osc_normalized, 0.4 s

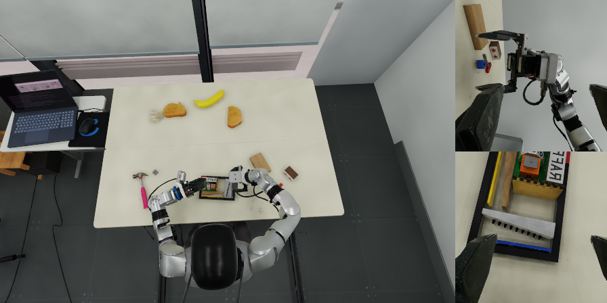R 302 -73 74, 7 65 -76, 99 2 11, 81. L 284 47 168, 34 -94 1, 0 1 100, 73. Camera 68 -35 1104, 35 -2 -94, -7 -100 0

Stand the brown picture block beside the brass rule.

[0.013, -0.315, 0.000, -0.410, -0.108, 0.136, -1.00, 0.000, 0.000, 0.000, 0.000, 0.000, 0.000, -0.79]
